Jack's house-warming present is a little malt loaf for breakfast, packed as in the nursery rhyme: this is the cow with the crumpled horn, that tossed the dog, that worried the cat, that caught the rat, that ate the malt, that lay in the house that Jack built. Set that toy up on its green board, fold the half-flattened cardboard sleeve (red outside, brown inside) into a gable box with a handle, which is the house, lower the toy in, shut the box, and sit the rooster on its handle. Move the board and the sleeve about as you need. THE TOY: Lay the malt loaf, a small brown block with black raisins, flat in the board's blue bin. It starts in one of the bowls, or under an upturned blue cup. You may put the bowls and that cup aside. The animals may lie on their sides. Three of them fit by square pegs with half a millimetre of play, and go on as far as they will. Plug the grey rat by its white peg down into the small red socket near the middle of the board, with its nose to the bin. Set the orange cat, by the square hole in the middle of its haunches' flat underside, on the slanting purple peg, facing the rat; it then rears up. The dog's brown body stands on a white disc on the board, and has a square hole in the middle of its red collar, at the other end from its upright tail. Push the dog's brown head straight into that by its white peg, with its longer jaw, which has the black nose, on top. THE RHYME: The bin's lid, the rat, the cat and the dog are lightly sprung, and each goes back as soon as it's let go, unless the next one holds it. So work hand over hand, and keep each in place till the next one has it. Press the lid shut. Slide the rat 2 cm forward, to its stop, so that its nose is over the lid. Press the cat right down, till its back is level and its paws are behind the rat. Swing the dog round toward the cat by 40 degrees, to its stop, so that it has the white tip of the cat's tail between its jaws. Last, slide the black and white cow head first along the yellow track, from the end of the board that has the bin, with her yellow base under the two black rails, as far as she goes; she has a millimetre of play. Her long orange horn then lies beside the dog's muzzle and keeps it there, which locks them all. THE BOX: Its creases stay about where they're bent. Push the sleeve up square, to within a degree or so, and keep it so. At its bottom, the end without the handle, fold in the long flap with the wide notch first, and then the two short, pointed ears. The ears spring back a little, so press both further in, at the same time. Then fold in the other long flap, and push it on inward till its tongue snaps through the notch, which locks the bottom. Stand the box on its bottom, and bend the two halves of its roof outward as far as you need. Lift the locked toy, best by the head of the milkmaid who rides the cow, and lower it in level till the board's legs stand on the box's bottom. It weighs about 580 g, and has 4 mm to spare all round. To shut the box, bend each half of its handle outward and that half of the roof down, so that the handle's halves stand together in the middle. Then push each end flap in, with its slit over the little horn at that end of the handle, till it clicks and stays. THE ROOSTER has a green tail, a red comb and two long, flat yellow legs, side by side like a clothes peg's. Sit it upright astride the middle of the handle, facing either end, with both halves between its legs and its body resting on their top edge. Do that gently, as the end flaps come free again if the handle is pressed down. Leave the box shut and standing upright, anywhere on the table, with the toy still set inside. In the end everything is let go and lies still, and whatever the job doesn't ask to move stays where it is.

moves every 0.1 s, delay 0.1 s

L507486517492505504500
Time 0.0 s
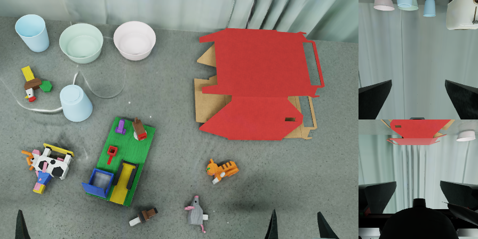C566 R567658274501515599400500501083 L434644270498505600400499498083

L513472534485511507500
L515468550487513508500
L513479556488513508500
L510498559488512506500
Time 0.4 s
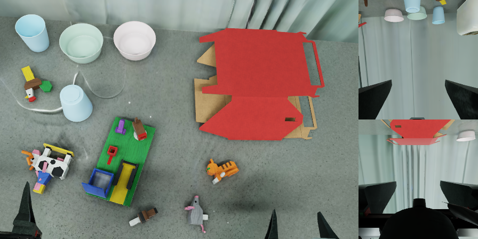C566 R567658274501515599400500501083 L439637284509524597401494511083

L509504559490511505500
L507515557491511504500
L506519556493510504500
L504528553493509503500
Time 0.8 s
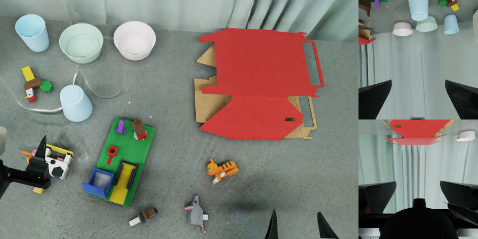C566 R567658274501515599400500501083 L442642309521541588404492527083

L504533550494509502500
L503539546494509502500
L503542542494509502500
L502546538495508501500
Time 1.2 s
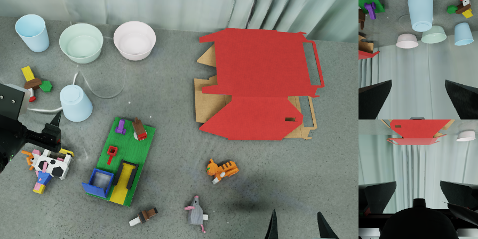C566 R567658274501515599400500501083 L443655326529549582407494536083

L502550535495508500500
L501553530495508500500
L502555526495507500500
L502558522496507500500
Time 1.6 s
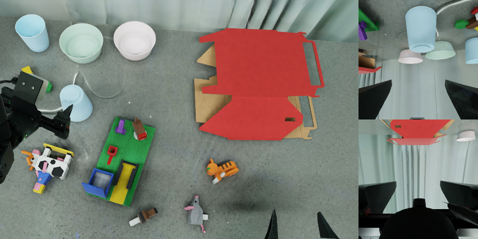C566 R567658274501515599400500501083 L443677340537556574411499545083

L502560520496507500500
L501538511497505500500
L500515504
L501501502
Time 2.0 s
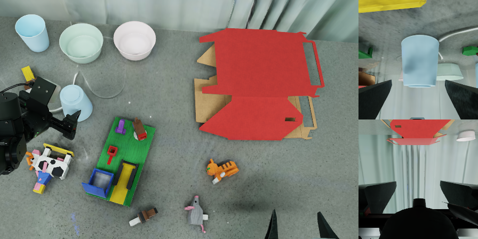C566 R567658274501515599400500501083 L444692344541560569413501550083

L500503500
L500503499
L500503499
L500503500
L500503500
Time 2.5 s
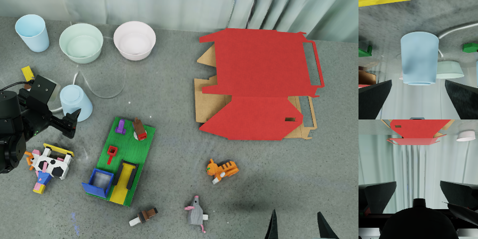C566 R567658274501515599400500501083 L444691345541559569414501551083

L500502500
hold
hold
L503504506
L505508510
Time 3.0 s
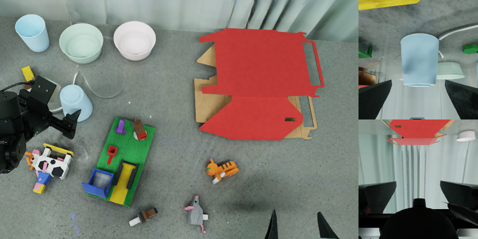C566 R567658274501515599400500501083 L444692345541559569414501551083

L506509510
L505507509
L503505508
L503506506
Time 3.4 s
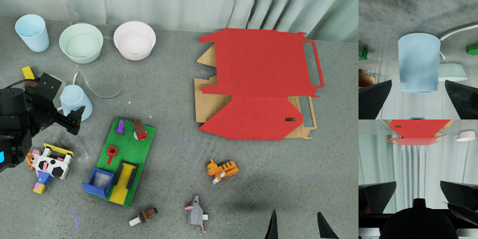C566 R567658274501515599400500501083 L446695349542559569414500552083

L503506505
L503506506
L504505506
L503504504
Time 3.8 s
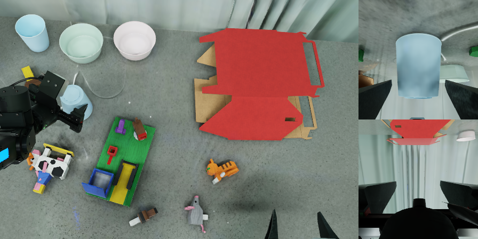C566 R567658274501515599400500501083 L447697351542559569414501552083

L501502501500500500478
L500501500500500500478
L500501500500500500488
hold
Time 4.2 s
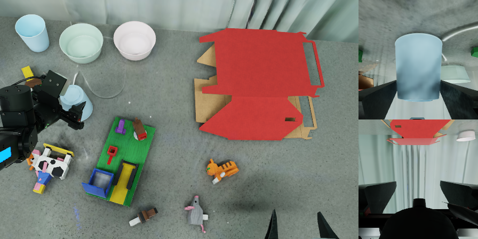C566 R567658274501515599400500501083 L447697351542559569414500552063

hold
hold
L500501500499499500489
L500501500499500500489
L500501500499500500490
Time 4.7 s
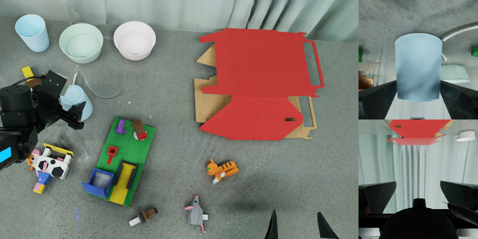C566 R567658274501515599400500501083 L447697352542559569414500552063

hold
hold
hold
hold
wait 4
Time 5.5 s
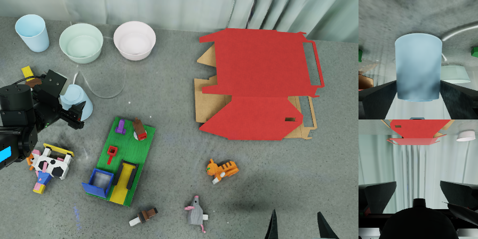C566 R567658274501515599400500501083 L447697352542559569414501552063

L500487499
L500473500
L503461504
L505453511503501500490
L514469521503502500490
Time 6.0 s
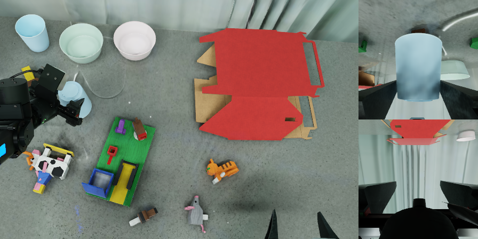C566 R567658274501515599400500501083 L448690352542561567414502552063

L521487528502503500490
L524500531501503500490
L516503518
L514501519501501499490
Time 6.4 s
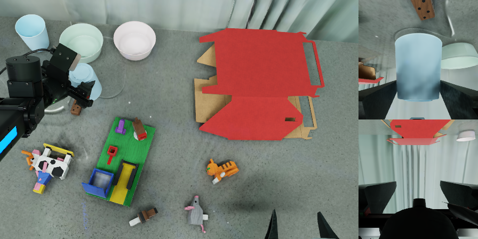C566 R567658274501515599400500501083 L455685361545560566417501555063

L516500527501502499490
L523502532501503499490
L518503520
L516503518501502500490
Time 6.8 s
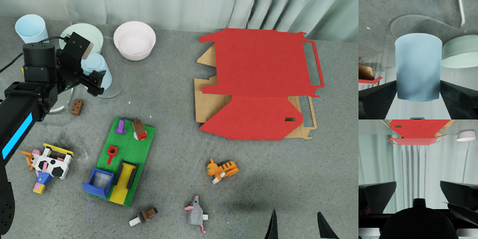C566 R567658274501515599400500501083 L463688371547560564419501558063

L514501522
L513501521501501500490
L510507513
L506511507
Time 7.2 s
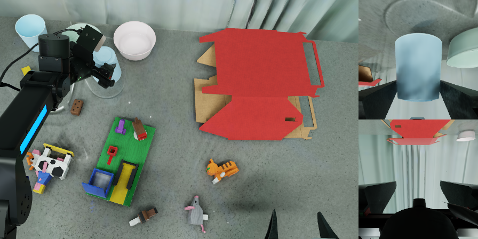C566 R567658274501515599400500501083 L467690377548561564420501560063

L503511505
L502508506
L503502507503501499490
L502500506503501499490
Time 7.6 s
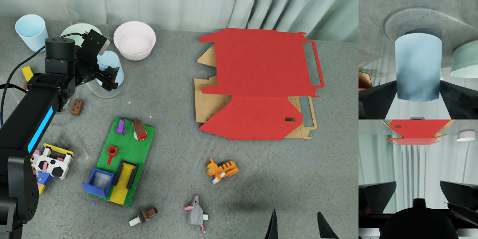C566 R567658274501515599400500501083 L468696378548562563420502560063

L502501504503501499490
L502502503503501499490
L501502504503500499490
L501502503
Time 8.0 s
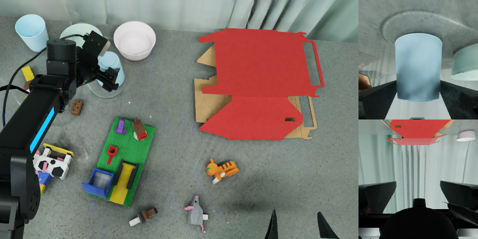C566 R567658274501515599400500501083 L468697379548561563420501560063

L501501502
hold
hold
hold
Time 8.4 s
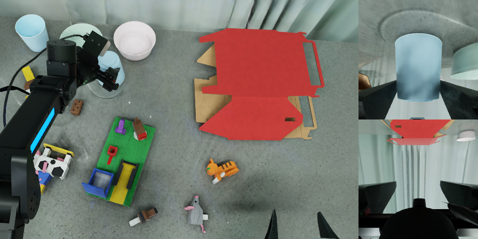C566 R567658274501515599400500501083 L468697379548560564420501560063

hold
L500501500500500500514
L500500499499500500505
L500499499500500500516
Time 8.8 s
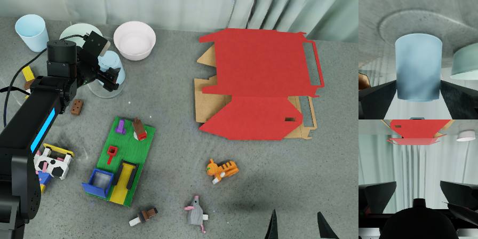C566 R567658274501515599400500501083 L468698379548560564420501560070

L500498500500500500511
L500496501501500500508
L500494502
L500496501
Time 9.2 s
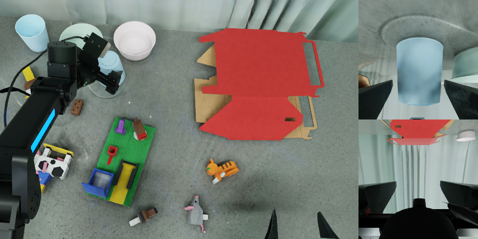C566 R567658274501515599400500501083 L468698378548561563420501560080

L500497501
L498494498
L495491494
L490485488
L485480484
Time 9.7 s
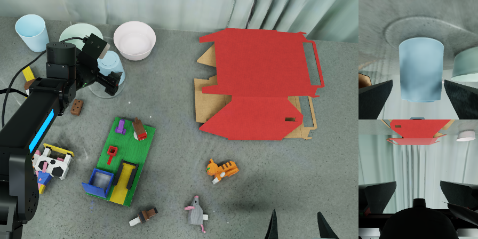C566 R567658274501515599400500501083 L467696375548561563419502559080

L488485490
L494492497
hold
L501501498
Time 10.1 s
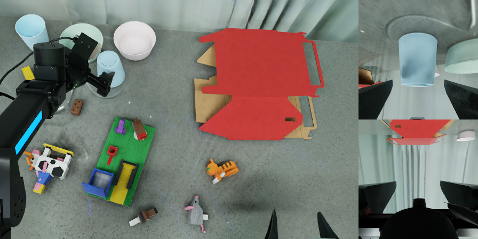C566 R567658274501515599400500501083 L463692373548560564419501559080

L501499500
hold
hold
hold
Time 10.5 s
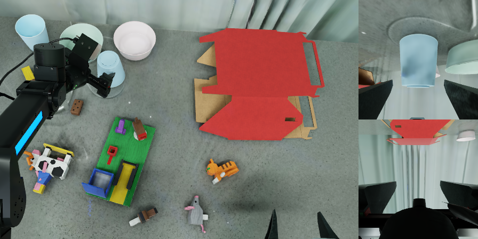C566 R567658274501515599400500501083 L464692373548560564419501559080

hold
L499499499494493495482
L497497497488486490482
L495496497484481486471
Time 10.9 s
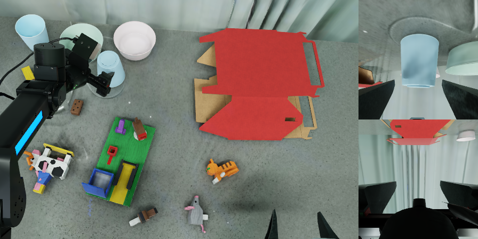C566 R567658274501515599400500501083 L463693372547562563416509554064

L494494497484480485480
L493495496482477483489
L493496495479474482500
L492497495478471481500
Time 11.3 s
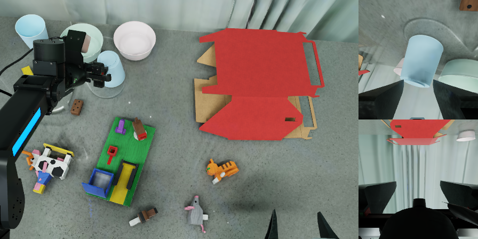C566 R567658274501515599400500501083 L461691371543566561410535526045

L492498494478470481500
L492500494479469481500
L492501493479469481500
L492501493480468482500
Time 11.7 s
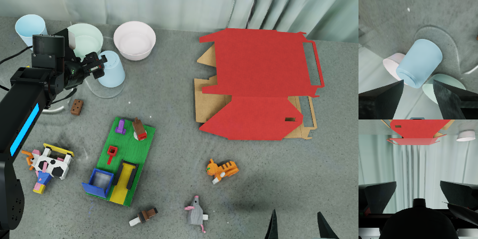C566 R567658274501515599400500501083 L459691368539572558420557483045

L492502493480468483500
L491503493481467484500
L491504492481466484500
L490507490481465485500
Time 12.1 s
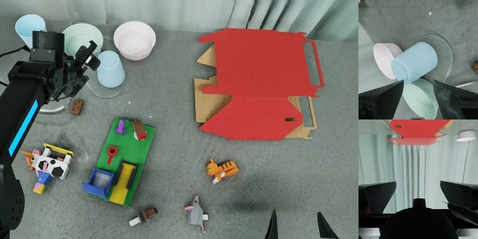C566 R567658274501515599400500501083 L457691365534577555443563447045

L490507491482465485500
L490508490482465486500
L490508490483464487500
L489512489482463488500
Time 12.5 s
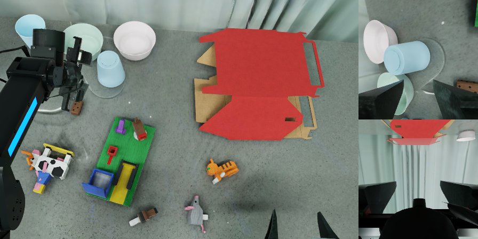C566 R567658274501515599400500501083 L456692361527582551483556419045

L489513488482463488500
L488513487483463489500
L488514486484462490500
L488515486484461491500
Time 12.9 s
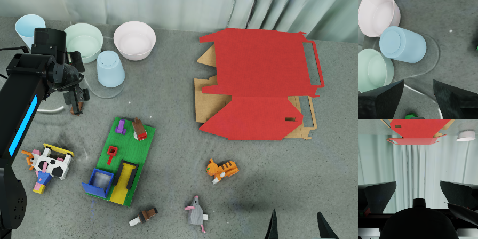C566 R567658274501515599400500501083 L454694357520587545528538412045

L488516486485461491500
L488517485485461492500
L488518485486461493500
L488520483486460494500
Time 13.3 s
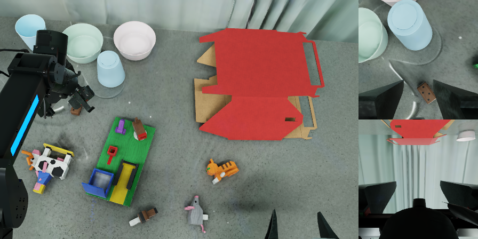C566 R567658274501515599400500501083 L453697352512592537573517433045

L488521483487460494500
L488522482487459494500
L488523482487459495500
L490518486490473498500
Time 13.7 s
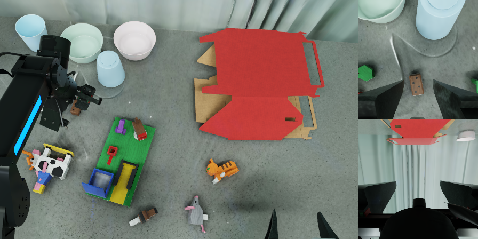C566 R567658274501515599400500501083 L452701349505595530594505468045

L493511490494487500500
L496506493496496501500
L496505494497498501500
L496505494497498501500
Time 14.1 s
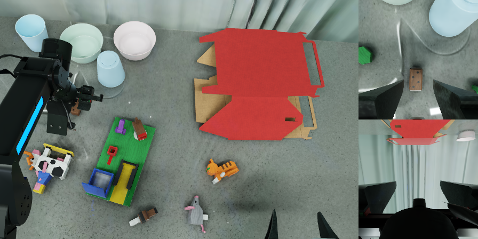C566 R567658274501515599400500501083 L451703348503596526598502483045

L496506494497498501500
L496504496
L497504497
L499503498
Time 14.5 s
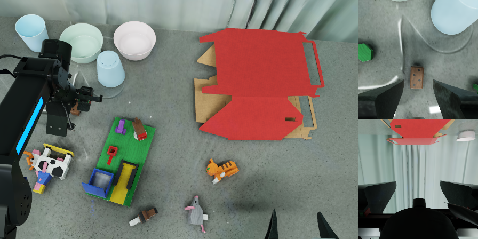C566 R567658274501515599400500501083 L450704347502597524599502484045

hold
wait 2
L500507502500501500500
L500512503500502500500
L500514503
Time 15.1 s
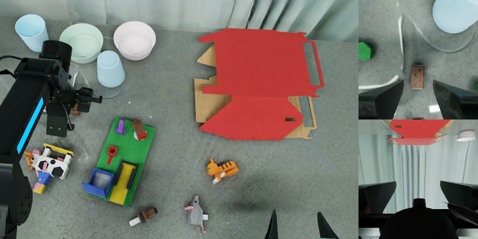C566 R567658274501515599400500501083 L450707347502597523599502484045

L499510504501503500500
L500504505
L500504505501502500495
L501505504501501500495
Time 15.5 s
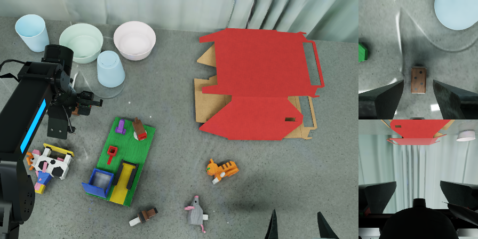C566 R567658274501515599400500501083 L449709347502597523598502482044

L501507502
L501508503
L501506503
L501503502500501500480
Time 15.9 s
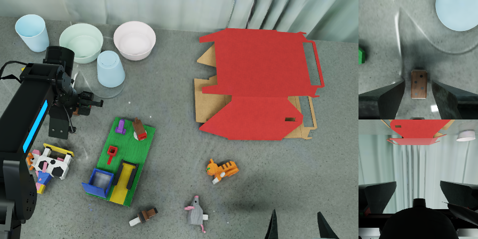C566 R567658274501515599400500501083 L449713348502597523598502482041

L501499502501501500480
L501499501501501500488
hold
hold
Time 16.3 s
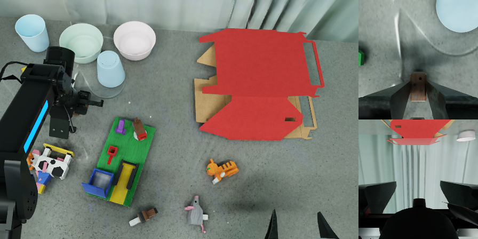C566 R567658274501515599400500501083 L450713348502597524598502482023

hold
L501499500500501500487
L501499500500501500487
L501499500500500500488
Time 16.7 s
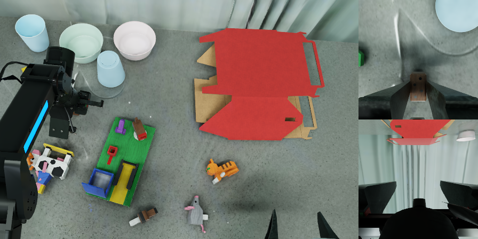C566 R567658274501515599400500501083 L450713348502597524598503481023

hold
hold
hold
hold
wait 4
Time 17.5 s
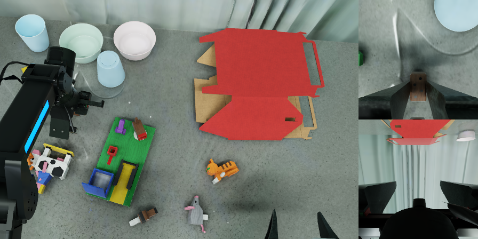C566 R567658274501515599400500501083 L450713348502597523598503482023

hold
L500485500500501500490
L501470499
L506469492498515503490
L511474486497529506490
L514488479496538507490
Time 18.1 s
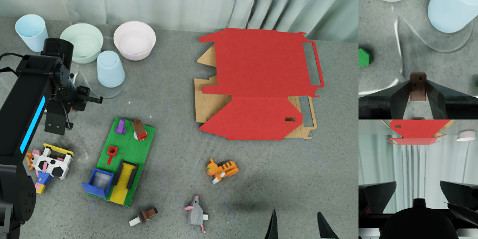C566 R567658274501515599400500501083 L451703346502598522594505467023

L514495478495540508490
L514496480496541507490
L512495479496541507490
L511494478496542506490
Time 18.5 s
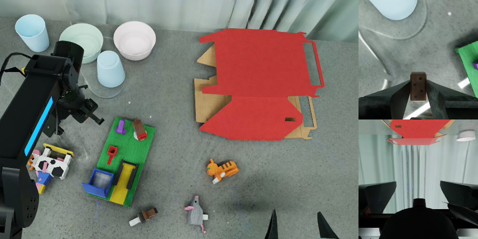C566 R567658274501515599400500501083 L456702337504599514567508426023

L510494479497542506490
L509495479497542505490
L509494478496542504490
L508494478496542504490
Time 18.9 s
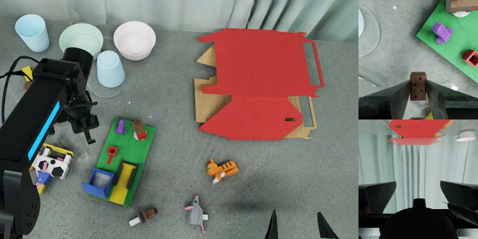C566 R567658274501515599400500501083 L459700330504600507522505403023

L508494477496542503490
L508494477496542502490
L507493478496542502490
L506493478496542501490
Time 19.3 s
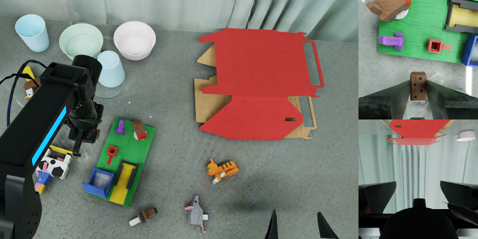C566 R567658274501515599400500501083 L461698322504600499478500402023

L505493477496542501490
L504493477496542500490
L504493477496542499490
L503492477496542499490
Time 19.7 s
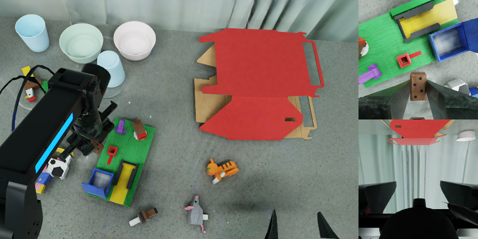C566 R567658274501515599400500501083 L464696315504599490434495425023

L502492477496542498490
L502492478496542498490
L501493478496541497490
L501493477495541496490
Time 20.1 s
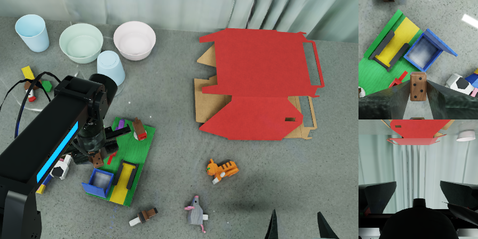C566 R567658274501515599400500501083 L466694306501598482404495473023

L501492477494541495490
L501498479495539496490
L501504481495536496490
L500515490498523497490
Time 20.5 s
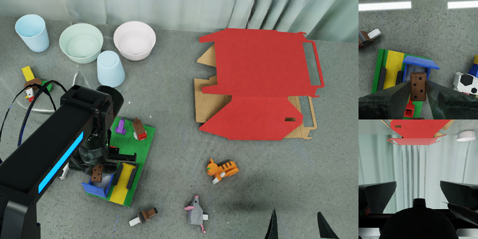C566 R567658274501515599400500501083 L468694297496596474402501519023

L499522499500511498490
L499516504502503499490
L499508503
L499501503
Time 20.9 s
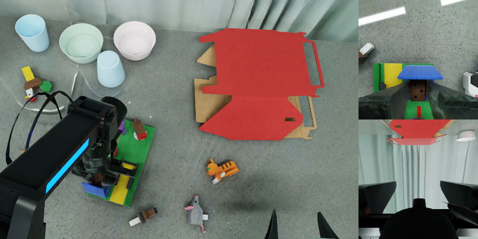C566 R567658274501515599400500501083 L468699297496596473404503527023

L499500503
L498500502
L498500502
L499500502
hold
